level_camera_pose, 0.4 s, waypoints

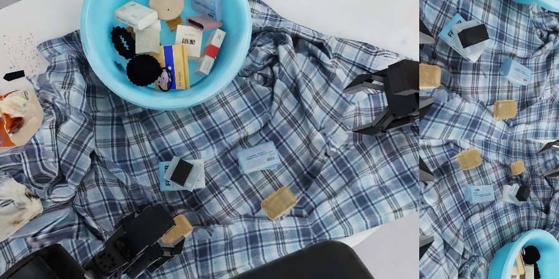R 258 950 245, -70 71 -11, -15 0 99, 65. L -79 996 42, 45 80 39, 65 0 -76, 64. Camera 1093, 0 98 20, 100 0 0
R565738311430571489485500599065 L480749260545580539565500424064

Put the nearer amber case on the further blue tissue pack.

L480754257547582534560499420065
